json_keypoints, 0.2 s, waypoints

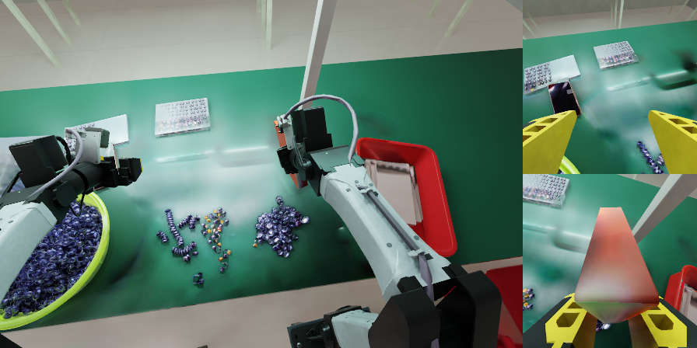R 414 -230 190, 66 -6 -75, 9 -98 15, 29. L 490 221 186, 75 -27 -60, -31 -95 3, 94. Camera 68 -68 705, 50 -11 -86, -21 -98 0
{"right": {"points": [335.1, -223.1, 280.7, 411.7, -205.7, 186.7, 416.1, -253.7, 194.1]}, "left": {"points": [399.9, 253.5, 258.7, 472.1, 167.2, 188.1, 507.9, 275.1, 184.5]}}

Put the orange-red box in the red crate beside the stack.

{"right": {"points": [319.3, -262.8, 334.8, 401.0, -246.6, 246.4, 408.4, -281.5, 254.5]}, "left": {"points": [399.8, 253.6, 258.7, 471.9, 167.3, 188.1, 507.7, 275.4, 184.4]}}
